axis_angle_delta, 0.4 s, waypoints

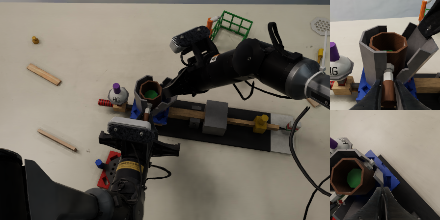R 341 -15 144, 29 53 -80, 59 -76 -28, 2. L 271 54 108, 93 -16 -33, -17 -99 0, 15. Camera -4 23 705, 44 -2 -90, -1 -100 1

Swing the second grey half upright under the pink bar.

right position: 0.2 1.1 0.3; rotation: -0.97 0.24 -0.03 6.0; gripper: 0.0
left position: -0.1 0.0 0.0; gripper: 0.0
